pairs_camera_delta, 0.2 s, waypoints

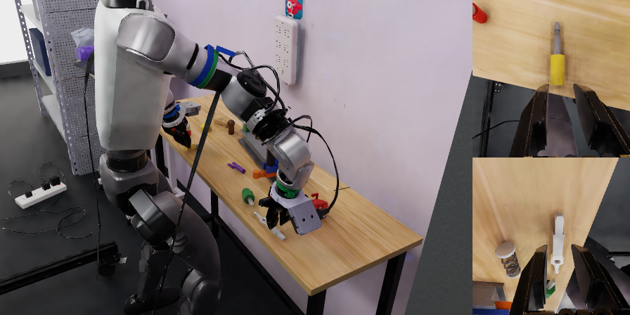R 86 140 902, -14 74 66, -84 26 -47, 25. L -148 -40 1222, 28 68 67, 68 35 -64, 25. Camera 585, 0 -88 -48

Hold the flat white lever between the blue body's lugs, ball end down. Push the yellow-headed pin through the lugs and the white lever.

R: position x=-2 y=+11 z=+11 rotation rx=+0.0 ry=+0.8 rz=+0.0 grip=-1 | L: position x=+4 y=+9 z=+14 rotation rx=+0.6 ry=+0.4 rz=+1.0 grip=-1
